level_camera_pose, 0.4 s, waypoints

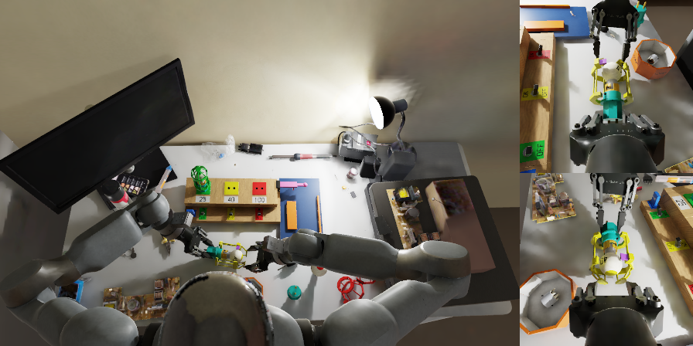R -18 1282 313, -57 82 10, 18 1 98, 54. L -135 1276 332, 54 82 -19, -18 -11 -98, 34. Camera 1305, 2 90 44, 100 -2 0
R495820328443582510518501598054 L466819333554582481482489402034

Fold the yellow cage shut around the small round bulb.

R496819328444582511518499598039 L466819333554582481482489402000
